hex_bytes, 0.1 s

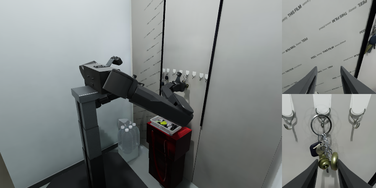R 334 323 1084, 74 10 66, 66 0 -75, 35. L 8 390 1339, 76 2 65, 65 1 -76, 42. Base. Camera 878, 0 34 94, 100 0 0

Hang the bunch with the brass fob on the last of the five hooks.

7FA8098167F87FF7FEFFF800800800800800800909800800800
